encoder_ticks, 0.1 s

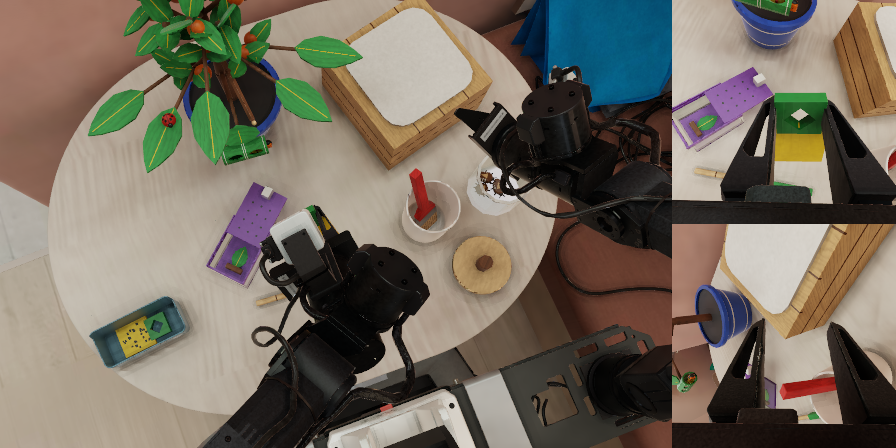R joints 17 94 -55 2 -1 69, 380 -210 177, 70 21 -69, -51 -53 -68, 39. L joints -60 110 -75 13 48 -51, 326 31 198, 85 -1 -53, 11 -98 18, 31. Camera 165 54 910, 21 -7 -98, -34 -94 0
2239,3117,1423,2067,2038,2833,39,1370,3294,1190,2198,2591,1473,31

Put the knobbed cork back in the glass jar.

2286,3036,1535,2081,2020,2601,40,1370,3283,1187,2053,2703,1679,16
